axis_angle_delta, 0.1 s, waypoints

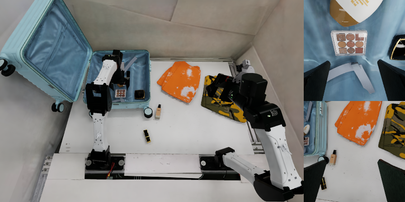R 252 -235 353, 87 16 -46, 1 -95 -31, 95. L 450 263 82, 15 1 -99, 3 -100 0, 86. Camera -168 52 955, 51 1 -86, 0 -100 0

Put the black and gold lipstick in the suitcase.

right position: 0.0 0.0 0.0; rotation: -0.20 -0.81 -0.55 0.1
left position: -5.4 -3.1 7.9; rotation: 0.09 -0.79 0.61 5.9; gripper: 8.6
